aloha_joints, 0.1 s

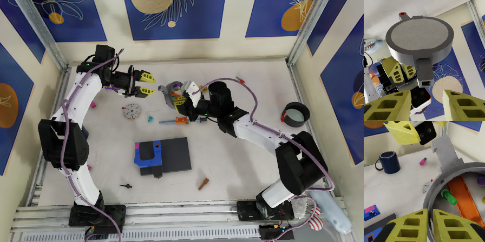R joints 32 89 55 14 -32 -8, 344 7 226, 41 86 -30, 90 -44 -5, 4. L joints -9 106 98 -54 65 -96, 385 88 278, 5 -93 -38, 93 -10 36, 29. Camera -175 -7 977, 51 0 -86, -3 -100 -1
[-0.154, 1.852, 1.718, -0.940, 1.143, -1.684, 0.31, 0.550, 1.547, 0.952, 0.246, -0.554, -0.134, 0.04]

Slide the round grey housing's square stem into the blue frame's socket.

[-0.129, 1.862, 1.763, -1.046, 1.156, -1.628, 0.30, 0.550, 1.547, 0.952, 0.246, -0.554, -0.134, 0.00]
